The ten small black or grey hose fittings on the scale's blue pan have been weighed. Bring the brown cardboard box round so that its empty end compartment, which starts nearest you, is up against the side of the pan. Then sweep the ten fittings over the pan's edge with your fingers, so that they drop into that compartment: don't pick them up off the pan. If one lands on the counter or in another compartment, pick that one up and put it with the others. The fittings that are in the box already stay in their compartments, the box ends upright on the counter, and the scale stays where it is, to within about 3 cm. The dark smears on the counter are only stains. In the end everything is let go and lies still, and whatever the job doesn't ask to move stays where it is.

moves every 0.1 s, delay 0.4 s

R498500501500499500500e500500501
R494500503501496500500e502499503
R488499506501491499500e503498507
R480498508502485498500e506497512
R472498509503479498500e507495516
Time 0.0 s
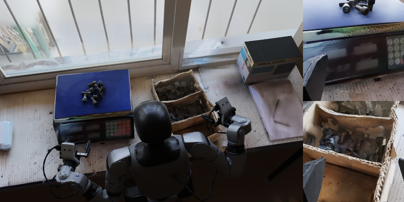C561 R563789404449557564582509557080e578783340 L427791373514525596599493487080e459798313

R466500509504475498500e507494518
R462500508504472498500e508492521
R459500505504470498500e508490524
R457501502503469498500e508488525
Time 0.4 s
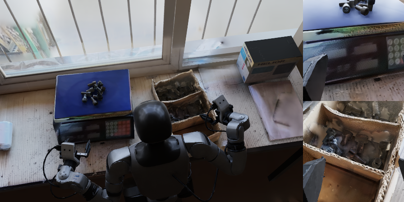C561 R558789406442557558573506568080e580782343 L427791373514525596599493487080e459798313

R457503498503468498500e507486526
R460505494502468498500e506484526
R463507490501469499500e505482525
R469507489501471499500e504480524
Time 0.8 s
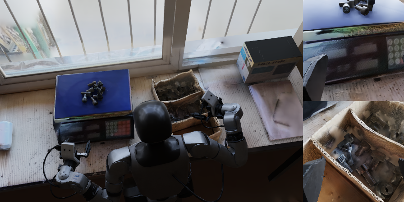C561 R545789409427558537545500589080e583778351 L427791373514525596599493487080e459798313

R474508487500473499500e502479522
R480508487500475498500e501477521
R487509487499478498500e500475519
R493509488499482498500e500475516
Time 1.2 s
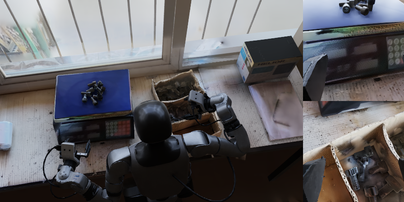C561 R532791406421561509509498600080e585772360 L427791373514525596599493487080e459798313

R498508490499485498500e499476512
R503506492499488499500e498476510
R507504495499491499500e498477508
R510502497500494499500e498478505
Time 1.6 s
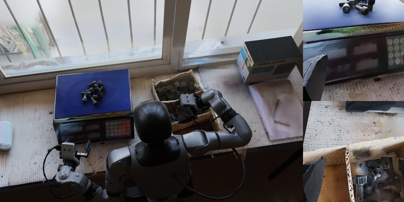C561 R527796402425565486481499598080e586764367 L427791373514525596599493487080e459798313

R511500499501496499500e497480504
R511499500501498499500e497482502
R510497503502499499500e497484501
R509496503e498487501
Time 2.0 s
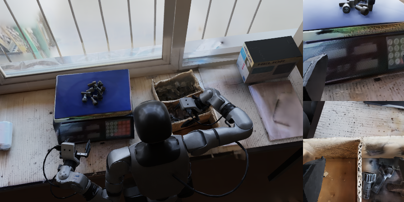C561 R530799399431568476469502595080e585756370 L427791373514525596599493487080e459798313

R507496503e498490500
R504495504502501501500e499494500
R500495505e499497500
R499494505
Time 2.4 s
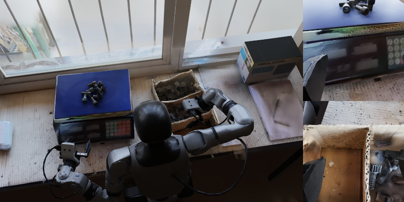C561 R535800398434570474466503594080e584750370 L427791373514525596599493487080e459798313

R498494506
R497494506
R497494505
R498495504
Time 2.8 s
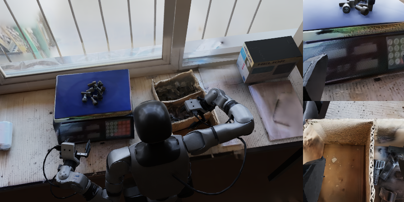C561 R536800398434570473466503594080e584749370 L427791373514525596599493487080e459798313

R499497503
R499498502
hold
hold
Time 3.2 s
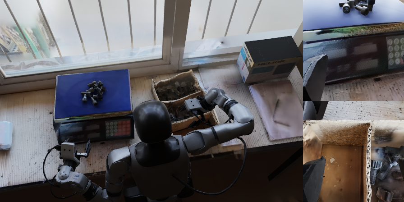C561 R536799399433570475467502594080e584748370 L427791373514525596599493487080e459798313

hold
hold
R497506499499500500485
R495511499499500500485
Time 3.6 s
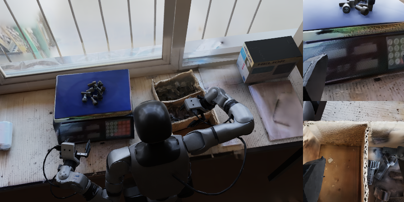C561 R536799399433570476467501594080e584748370 L427791373514525596599493487080e459798313

R495516498500499499492
R498513497
R497513497500499499485
R496514497500500499485
R494517497500500499492
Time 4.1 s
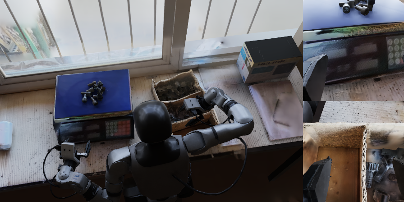C561 R534801399432569476467501594066e584751371 L427791373514525596599493487080e459798313

R497513497
R497513497500499499485
R496514497500499499485
R494517497500499499492
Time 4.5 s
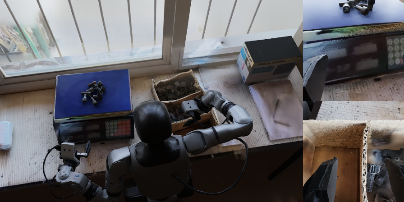C561 R532805399432570476468500595051e584754372 L427791373514525596599493487080e459798313

R498513498
R500508498500499498463
R501504498500499499463
R500503498500499499478
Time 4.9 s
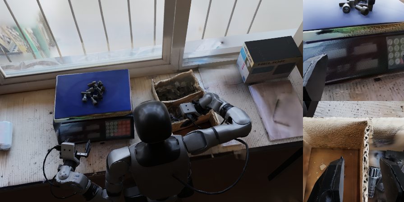C561 R530809399432569476467500594037e584757372 L427791373514525596599493487080e459798313

R501502496
R501502496
R500502496
R497501502499505500498
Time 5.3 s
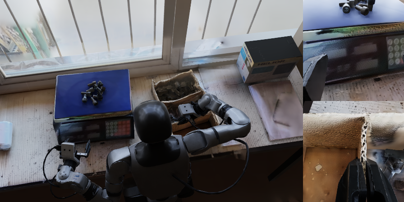C561 R530811399432570478468500595004e584759373 L427791373514525596599493487080e459798313

R495501508499512500498
R495501509499513500498
R494501514499516500498
R495500517499519499498
R496500517500517499498
R497500517500518499498
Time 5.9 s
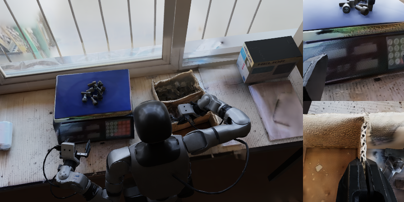C561 R529811400431570481474501597003e584758372 L427791373514525596599493487080e459798313

R496500519501519499498
R497500518501517499498
R497500518501517499498
R497500519501518499498
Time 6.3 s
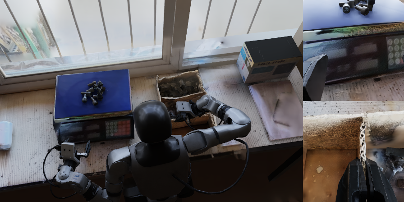C561 R527811404429570492491502600004e584758372 L427791373514525596599493487080e459798313

R497500518501517499498
R496500517501516499498
R496500518501517499498
R497500517501516499498
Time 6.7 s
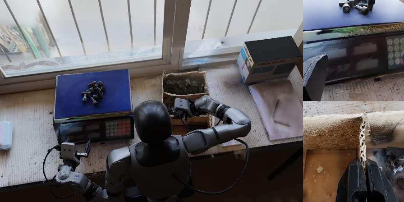C561 R525811409429570506510502599004e584758373 L427791373514525596599493487080e459798313

R497500517501516499498
R497500518501517500498
R497501517500516499498
R497501518500516499498
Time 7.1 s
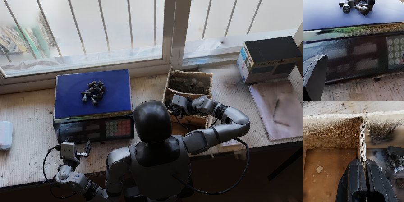C561 R523811414431570518527502596004e583759374 L427791373514525596599493487080e459798313

R497501518500516499498
R499501519500516499498
R499501519500516498498
R499500519501516498498
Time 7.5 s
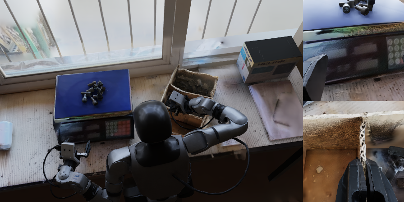C561 R521811420435570530543502590004e582762376 L427791373514525596599493487080e459798313

R499500519501515498498
R501500515501512499498
R501501516501512499498
R500500517501512499498
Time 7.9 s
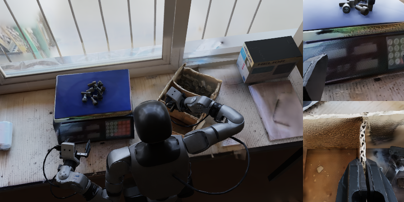C561 R519811425441571540558502581004e580766379 L427791373514525596599493487080e459798313

R499500520501514498498
R500500516500512498498
R500501516500512498498
R500500516500512499498
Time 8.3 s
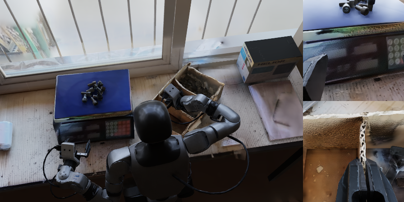C561 R517811430447570548568502573004e577769382 L427791373514525596599493487080e459798313

R499500518501514499498
R500500516501512499498
R499501516500512499498
R499500517500512499498
